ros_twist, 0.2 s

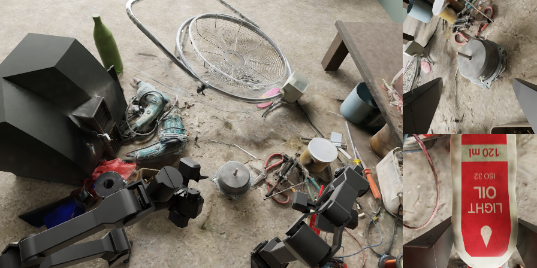R 143 -411 72, -19 -4 -98, 31 95 -10, 47. L 164 -19 219, 45 -68 -58, -70 14 -70, 69. Camera -85 -18 898, 54 2 -84, 7 -100 3

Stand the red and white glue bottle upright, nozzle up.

right_twist: {linear: {x: -0.002, y: 0.004, z: 0.018}, angular: {x: -0.28, y: -0.53, z: -0.30}}
right_gripper: {position: 0.036}
left_twist: {linear: {x: 0.000, y: 0.000, z: 0.000}, angular: {x: 0.00, y: 0.00, z: 0.00}}
left_gripper: {position: 0.070}
